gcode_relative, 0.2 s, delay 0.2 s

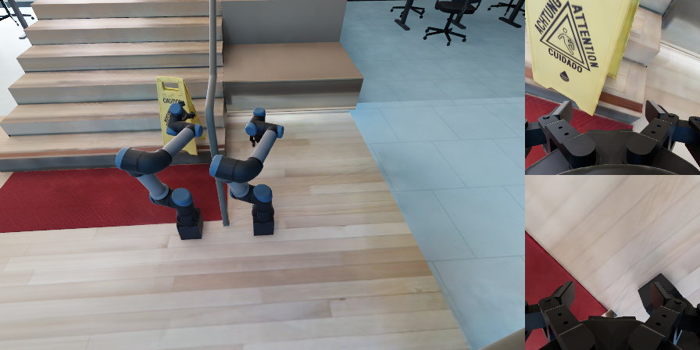R 329 -245 456, -2 1 -100, -66 -75 0, 85. L 542 252 566, 68 0 -74, 24 -95 22, 85. Camera -1159 -170 1700, 70 -5 -71, -7 -100 0

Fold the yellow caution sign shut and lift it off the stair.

T2 G91 G1 X21.8 Y13.8 Z29.7 A-9.1 B-7.0 C7.4 S84.9
